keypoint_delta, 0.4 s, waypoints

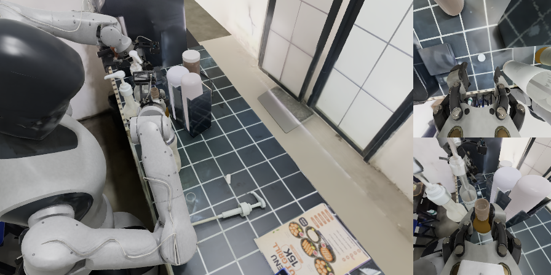R -189 591 685, -12 31 94, 99 1 13, 31. L -272 695 951, 42 90 10, 23 -1 -97, 54. Camera 852, -1 77 64, 100 1 0

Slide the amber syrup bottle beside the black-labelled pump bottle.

R497503500531494506469493498 L500500500501500496499500504
